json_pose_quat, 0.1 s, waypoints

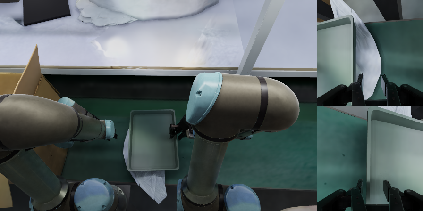R 341 -35 131, -13 41 -90, -7 90 42, 43. L 313 285 168, -4 -44 -90, -9 90 -44, 38. Camera -111 -10 1167, 52 6 -85, 5 -100 -4
{"right": {"position": [0.341, -0.035, 0.131], "rotation": [0.058, 0.047, -0.974, -0.215], "gripper": 0.043}, "left": {"position": [0.313, 0.285, 0.168], "rotation": [0.028, 0.040, -0.973, 0.225], "gripper": 0.038}}

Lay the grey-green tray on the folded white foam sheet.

{"right": {"position": [0.338, -0.061, 0.186], "rotation": [0.056, 0.048, -0.974, -0.214], "gripper": 0.044}, "left": {"position": [0.313, 0.285, 0.169], "rotation": [0.027, 0.041, -0.974, 0.223]}}
